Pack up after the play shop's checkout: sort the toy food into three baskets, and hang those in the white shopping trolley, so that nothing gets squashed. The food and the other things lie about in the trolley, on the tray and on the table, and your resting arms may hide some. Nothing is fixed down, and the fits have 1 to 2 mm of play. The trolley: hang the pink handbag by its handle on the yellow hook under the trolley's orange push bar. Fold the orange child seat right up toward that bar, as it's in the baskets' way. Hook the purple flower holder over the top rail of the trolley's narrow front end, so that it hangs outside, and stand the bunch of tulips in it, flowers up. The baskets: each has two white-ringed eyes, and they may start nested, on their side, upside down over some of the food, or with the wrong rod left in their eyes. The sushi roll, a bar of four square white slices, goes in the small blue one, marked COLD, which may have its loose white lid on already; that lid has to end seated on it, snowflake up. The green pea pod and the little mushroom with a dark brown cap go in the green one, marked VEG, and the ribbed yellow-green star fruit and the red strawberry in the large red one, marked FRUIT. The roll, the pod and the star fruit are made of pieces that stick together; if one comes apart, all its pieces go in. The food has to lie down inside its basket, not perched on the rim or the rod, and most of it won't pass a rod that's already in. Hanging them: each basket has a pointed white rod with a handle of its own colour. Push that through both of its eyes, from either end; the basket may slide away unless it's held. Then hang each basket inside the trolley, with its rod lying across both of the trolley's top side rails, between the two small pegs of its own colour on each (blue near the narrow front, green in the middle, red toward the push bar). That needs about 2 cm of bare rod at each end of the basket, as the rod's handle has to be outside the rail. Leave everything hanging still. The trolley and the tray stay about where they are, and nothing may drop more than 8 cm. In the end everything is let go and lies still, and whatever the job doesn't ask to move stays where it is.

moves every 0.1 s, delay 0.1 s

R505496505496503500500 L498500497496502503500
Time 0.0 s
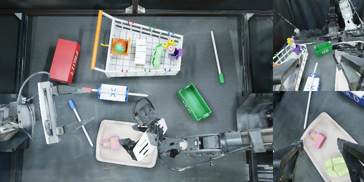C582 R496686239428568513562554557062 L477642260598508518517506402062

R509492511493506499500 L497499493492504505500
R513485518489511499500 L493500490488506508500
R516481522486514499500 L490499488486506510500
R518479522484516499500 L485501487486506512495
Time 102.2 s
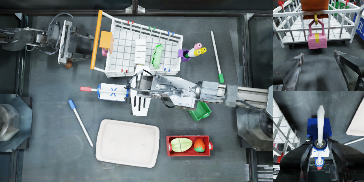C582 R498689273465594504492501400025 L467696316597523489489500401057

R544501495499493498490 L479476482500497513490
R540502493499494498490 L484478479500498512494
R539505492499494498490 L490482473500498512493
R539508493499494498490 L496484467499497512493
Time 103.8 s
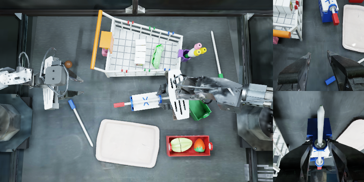C582 R524691269464593497514502401025 L463677276573569501507494400030

R506518498499500496490 L525495486505500508500
R506516498498500496490 L527499488505501508500
R508515497498500496490 L532502488504499509500
R507515497499500496490 L537504482504500510500
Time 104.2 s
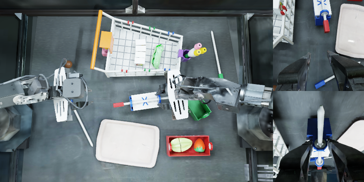C582 R524693269463593497514502401025 L471677268564577504512496401030

R507514498499500496490 L529503486504502508500
R508514498499501496490 L526506492504501507500
R506511498499501497490 L524509497503499506500
R504506499 L524510496502500505500
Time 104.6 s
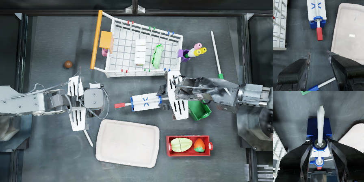C582 R525695268465594496514502401025 L479678263555583506513499401030

R502503499 L522508496502500504500
L519506498501500503500
L515503499
L513504500
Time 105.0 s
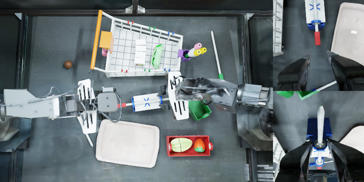C582 R526696268466594496514501401025 L483681262551586508514501401030

L512506501
L512507501501500500500
L512507501
L513507501
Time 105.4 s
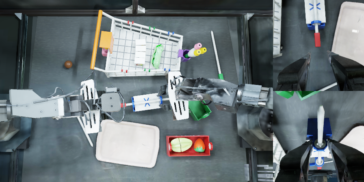C582 R526696268466594496513501401025 L484683262549587508514501401030

L512504501
L510502500
L509500500
L509500500
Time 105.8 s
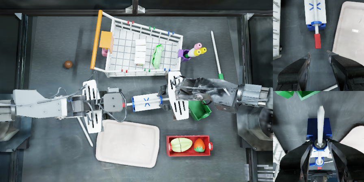C582 R526696268466594496513501401025 L485685262549587508514501401030

L509500500
L509500500
L506500500
L504499500
L502500500
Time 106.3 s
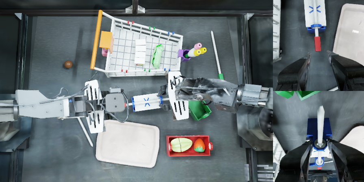C582 R526696268466594496513501401025 L487685262550586508514501401030

hold
hold
hold
L505508501501500500500
L510516502
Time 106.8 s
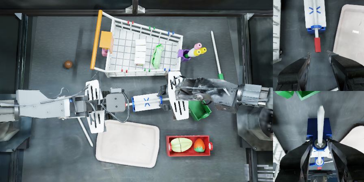C582 R526696268466594496513501401025 L488685262550586508514502401030

L512518503
L512518505501500499500
L509513505
L507510504
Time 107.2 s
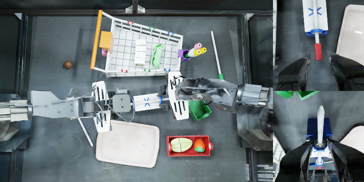C582 R526696268466594496513501401025 L491692263550586509513503401030

L504506504
L503504504
L502503503
L501501503
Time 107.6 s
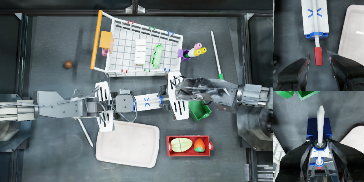C582 R526696268466594496513501401025 L493694263550586509513503401030

L500501501500499501470
L499500500500500501470
L499500500500500501484
L499499500500500500488
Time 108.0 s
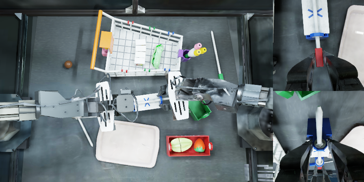C582 R526696268466594496513501401025 L494695263550586509513503401013

L499500500500500500488
L499500500500500500488
L488499499
L476499498
L469499496
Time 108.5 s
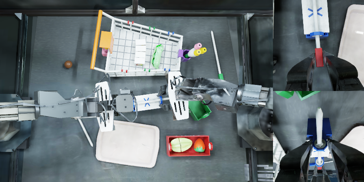C582 R526696268466594496513501401025 L492695263550586509513503401013

L468499496
L468500496
L469500496
L469501496
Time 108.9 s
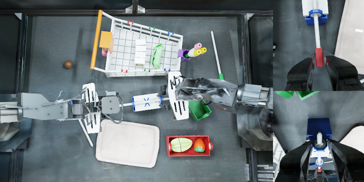C582 R526696268466594496513501401025 L482694262550586509513503401013

L469501495
L468501496
L469501496
L468503496
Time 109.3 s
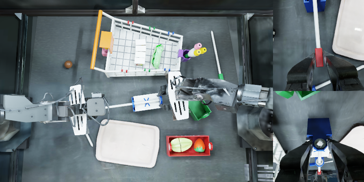C582 R526696268466594496513501401025 L473694261550586509513503401013

L467504496
L467504495
L468504495
L468504496
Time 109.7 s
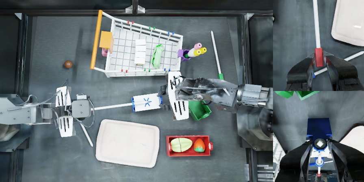C582 R526696268466594496514501401025 L462694259551586509514503401013

L469505496
L477506497
L480506497
L481506497
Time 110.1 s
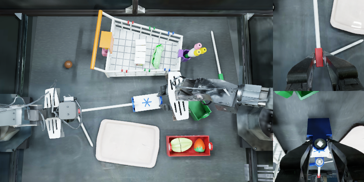C582 R526696268466594496514501401025 L455694258551585509514503401013

L481506497
L484505498
L486505498
L486506498
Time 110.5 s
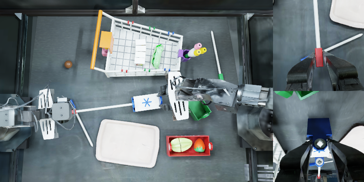C582 R526696268466594496514501401025 L450694258552585509514503401013

L486506498
L486506498
L488506498500500503490
L491506498
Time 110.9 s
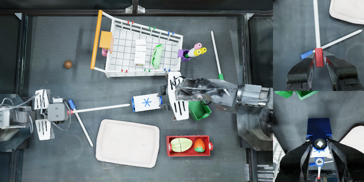C582 R526696268466594496514501401025 L448693257552585510513503401013

L492507499
L494506500
L494506499
L495506499
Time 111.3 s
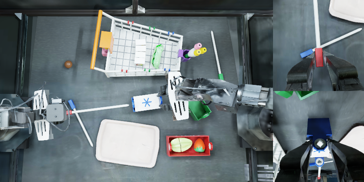C582 R526696268466594496514501401025 L447694257551585510513503401013

L496504500
L497503500
L498503500
L499502500
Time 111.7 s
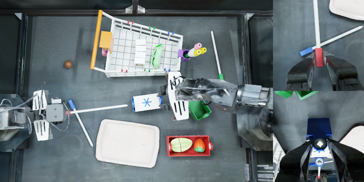C582 R526696268466594496514501401025 L446694257550586509514503401013

hold
hold
hold
R500500501500500500517 L500486496
R500500501500500500517 L500473493499501499490
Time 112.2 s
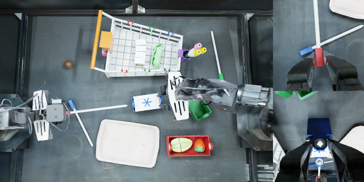C582 R526696268466594496514501401025 L446695257550586509513503401013

R500499501500500500513 L507469483499503498490
L512473476499502500490
R499498501 L520483469500503500490
R499498500 L526491467500504499490
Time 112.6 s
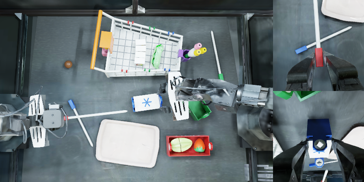C582 R526696268467594496514501401041 L446688251548587508512502401013

L528496468500504498490
R500487502 L530501470500503497490
R502476504501500502500 L533504471500503497490
R501466506502500504500 L534505471500504497490
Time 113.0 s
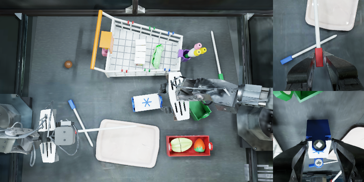C582 R527695268468594496514500401041 L455689240548587506509502400013

R504470503502499503500 L535506472500504498490
R508478498502498500500 L536507473499503498490
R510485496501497499500 L535507475499503497490
R515489490503492496494 L534504482499502497490
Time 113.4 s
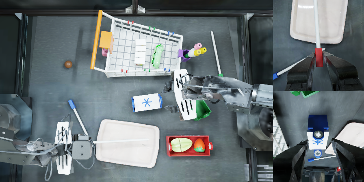C582 R530687268467594497516502401041 L465694231549587504505501400013

R521492483506487494494 L533501487499502497490
R526495477507483492494 L529497494499501497490
R527496476507481492500 L525494498
R521497482506485493500 L517493500
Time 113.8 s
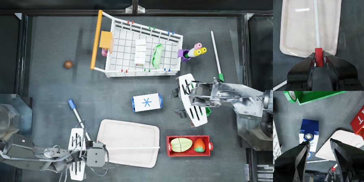C582 R537684263474597498531506405035 L474696226549587502502501400013

R516499486504489494500 L510493500
R509499492507473497500 L507492500
R505500496511455499500 L507492501
R502500499512446500500 L507492501
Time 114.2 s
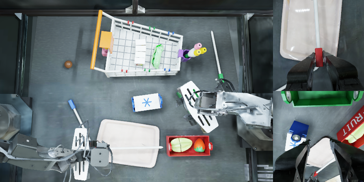C582 R542684258480598499557511418034 L476697226550587502503501400013

R501501499512444500500 L506493500
R500500500512445501500 L504494500
R498500501512445501500 L503495500
R497500501512445501500 L502496500
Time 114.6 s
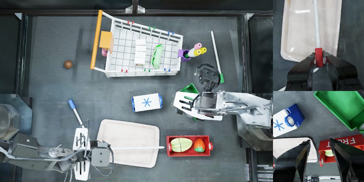C582 R543684258480598499596519480034 L477696227550586502503500400013

R497499501512445500500 L501497500
R496498501512445501500 L501497500
R495497501512445501500 L501498500
R501497495510462500500
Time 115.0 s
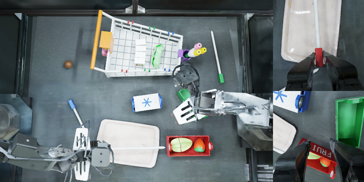C582 R544685258481598499584517551034 L478695227551586502503500400013

R506496489508478499500
R516495481508483498493
R524496477510482497493
R528496474512480497493
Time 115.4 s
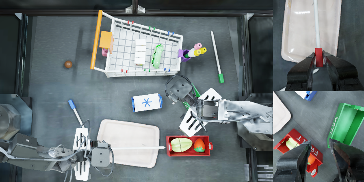C582 R547684254483599503564508576030 L478695227551586502503500400013

R529497474513480498495
R529497474513481500495
R529498475514481501500
R529499475514481503500
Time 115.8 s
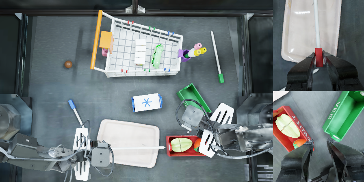C582 R557683246484598513547496588023 L478695227551586502503500400013

R529500475513480504500
R528502474512480506500
R528503475512480507500
R525506476511481508500
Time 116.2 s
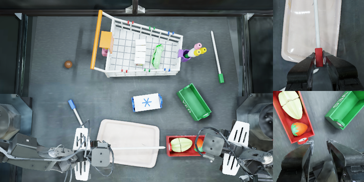C582 R567682237475594523526484595022 L478695227551586502503500400013

R521507479510483508500
R515507485507488507500
R508510490506489506500
R504513494506491505500
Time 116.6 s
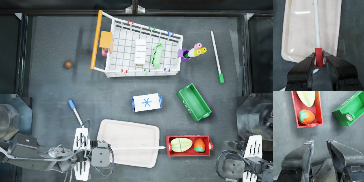C582 R576685229460588526506474596022 L478695227551586502503500400013

R502514496505492505500
R501510496504494504500
R499508498502496502500
R497509501
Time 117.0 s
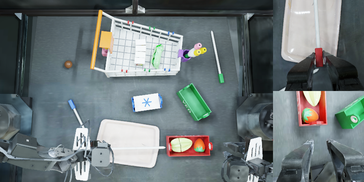C582 R577688228454585526500471596022 L478695227551586502503500400013

R496510501
R496510503
R496509503502500501500
R497507502
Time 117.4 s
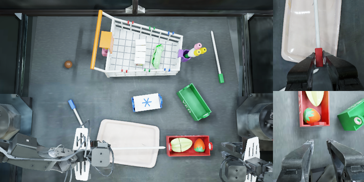C582 R576691228453585525498470595022 L478695227551586502503500400013

R498505502
R498503502
R499502501
R499502502
